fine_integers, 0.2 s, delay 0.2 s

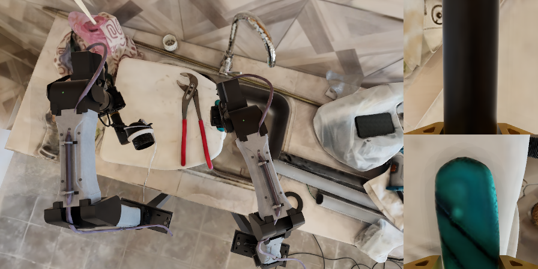R 424 43 156, 21 20 -96, 30 -94 -13, 30. L 356 392 211, 12 24 -96, 65 -76 -10, 27. Camera 258 67 858, 12 3 -99, 26 -97 0
42371,4341,15590,-29180,-4248,-3604,3034,35572,39168,21063,-27657,-10025,-2984,2697

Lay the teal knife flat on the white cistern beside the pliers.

43152,5390,15191,-29565,-2276,-4187,0,35592,39146,21076,-27669,-10015,-2979,0
